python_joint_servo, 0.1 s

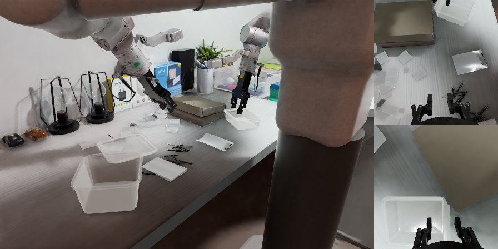R joints 96 58 -126 -112 77 43 12, 325 -187 37, 2 29 -96, 86 -50 -14, 42. L joints -78 62 91 -106 -38 26 -55, 364 123 116, -2 -57 -82, -100 5 0, 27. Camera -161 605 361, 62 -68 -39, -73 -68 0
right.servo_j([1.668, 1.020, -2.208, -1.949, 1.337, 0.758, 0.202])
right.gripper.move(0.042)
left.servo_j([-1.353, 1.081, 1.594, -1.846, -0.665, 0.455, -0.955])
left.gripper.move(0.027)

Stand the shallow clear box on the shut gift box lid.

right.servo_j([1.654, 1.010, -2.211, -1.938, 1.333, 0.746, 0.197])
left.gripper.move(0.028)
